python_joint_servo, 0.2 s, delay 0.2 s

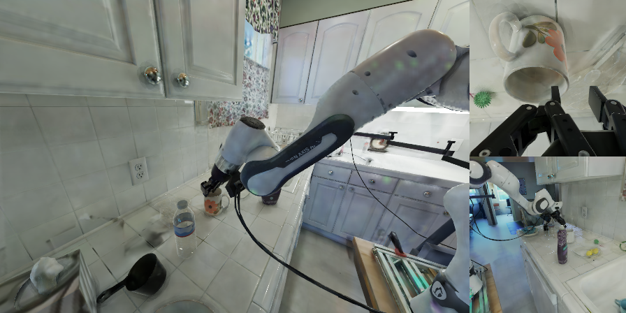R joints 18 22 -16 -112 -10 164 26, 738 21 132, 52 -11 -85, 22 98 0, 37. Camera 433 445 471, 40 -85 -34, -90 -43 3
arm.servo_j([0.309, 0.380, -0.287, -1.961, -0.174, 2.864, 0.451])
arm.gripper.move(0.037)

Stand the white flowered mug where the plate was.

arm.servo_j([0.288, 0.442, -0.274, -1.918, -0.155, 2.886, 0.437])
